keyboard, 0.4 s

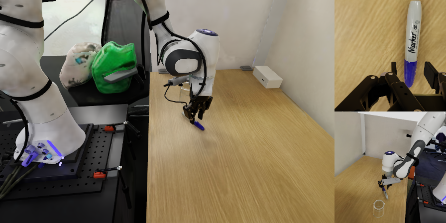R 117 489 547, 0 100 0, 80 0 60, 45. Camera 529, 0 63 77, 100 1 0

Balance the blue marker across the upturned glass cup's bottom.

> f10
